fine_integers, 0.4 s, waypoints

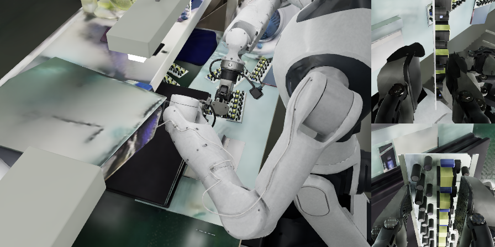R 270 4 180, 0 66 -75, 1 75 66, 43. L 324 45 197, 0 -75 -66, 1 -66 75, 20. Camera 90 878 1044, 23 -66 -72, -94 -33 0
27034,401,18046,-131,-29348,-11142,4287,32434,4458,19732,22980,78,-59,1965

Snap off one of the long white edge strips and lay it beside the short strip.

27015,403,18049,-141,-29362,-11130,10,32533,4334,19693,23003,124,-21,1709
